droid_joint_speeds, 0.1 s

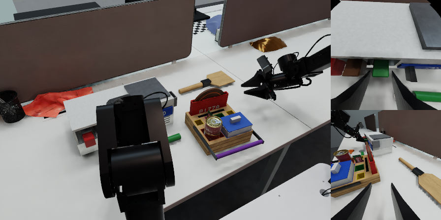R joints -19 109 60 -9 -71 -58, 407 -260 105, 44 86 -28, 89 -45 0, 43. L joints -16 95 51 4 -14 -10, 435 220 74, 74 1 -67, 1 -100 -1, 45. Camera -113 349 631, 68 -35 -65, -45 -89 0

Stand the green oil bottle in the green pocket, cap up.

[0.00, 0.00, 0.00, 0.00, 0.00, 0.00, 0.50, 0.00, 0.02, 0.00, 0.01, 0.00, 0.00, 0.48]
